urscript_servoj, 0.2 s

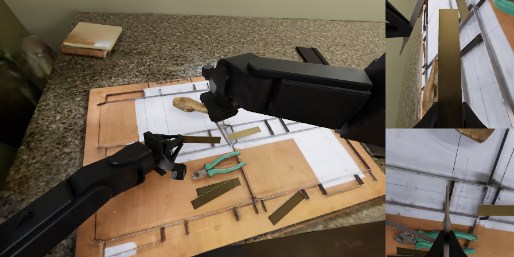R joints -94 9 103 -74 -108 -44 72, 532 -8 132, 5 1 -100, 32 -95 0, 5. L joints 50 -46 -66 100 -3 -20 -4, 492 98 85, 57 -74 -37, -53 1 -85, 22. Camera 284 110 506, 50 -11 -86, -9 -99 8
servoj([-1.6453, 0.1591, 1.7935, -1.2877, -1.8794, -0.7698, 1.2631]) # right
rq_move(243) # right
servoj([0.8786, -0.8087, -1.1538, 1.7405, -0.0481, -0.3432, -0.0739]) # left
rq_move(198) # left

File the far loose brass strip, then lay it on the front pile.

servoj([-1.6482, 0.0661, 1.7707, -1.2077, -1.9115, -0.8786, 1.2661]) # right
rq_move(255) # right
rq_move(233) # left
